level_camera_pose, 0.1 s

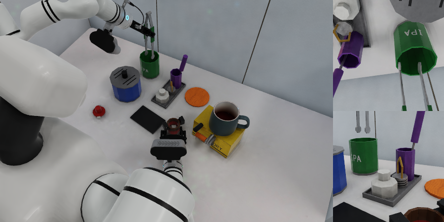R 22 817 511, 3 33 94, 100 0 -3, 47. L -67 607 784, 43 73 53, -77 0 63, 37. Camera 835, 0 81 59, 100 0 0
R506704378503533594600500497047 L483652446543573553423500563037

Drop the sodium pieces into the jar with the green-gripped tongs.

R506704378503533594600500497001 L483654450541573554421500561034
